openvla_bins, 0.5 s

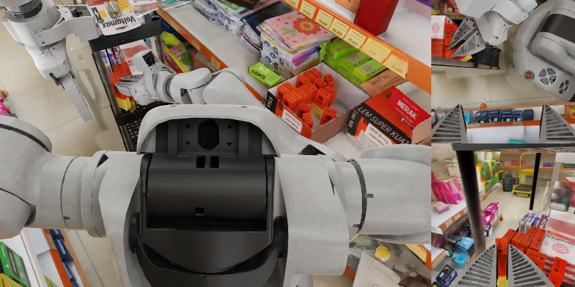R -272 -174 1004, -72 -16 68, 61 -62 50, 15. L -307 -106 776, 1 50 87, 48 76 -44, 119. Camera 840, -2 -63 -78

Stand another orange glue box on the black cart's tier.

128 139 142 128 128 128 24 128 128 128 128 128 128 252
